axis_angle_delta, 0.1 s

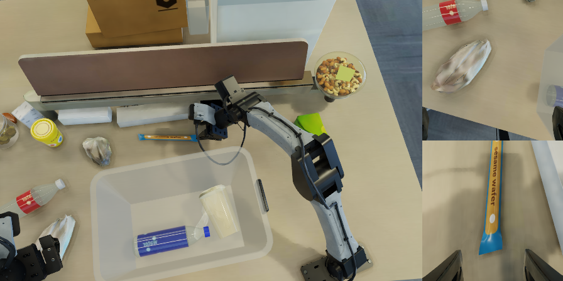R 515 -80 58, 20 67 -72, 96 -29 -1, 49. L 269 358 302, 46 1 -89, 1 -100 -1, 98. Camera 112 30 951, 37 -14 -92, -35 -94 0

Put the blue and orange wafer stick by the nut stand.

right position: 0.2 0.1 0.1; rotation: 0.72 -0.40 -0.57 0.4; gripper: 4.9
left position: 0.0 0.0 0.0
